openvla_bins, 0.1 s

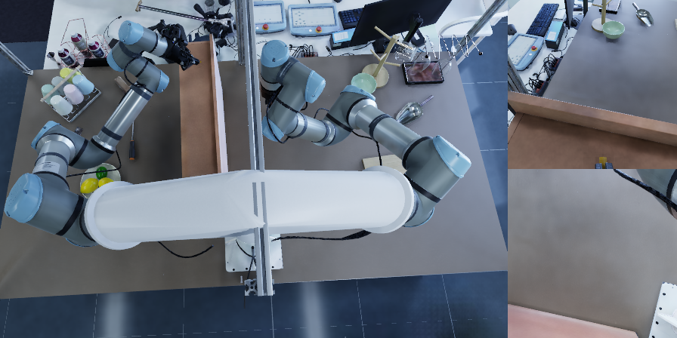R 59 -218 1204, 1 31 95, 30 91 -30, 48. L -235 -437 1373, 59 6 80, 30 91 -29, 6. Camera 1633, 0 -31 -95

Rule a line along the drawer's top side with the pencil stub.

128 128 128 128 128 128 140 128 129 130 128 128 128 0
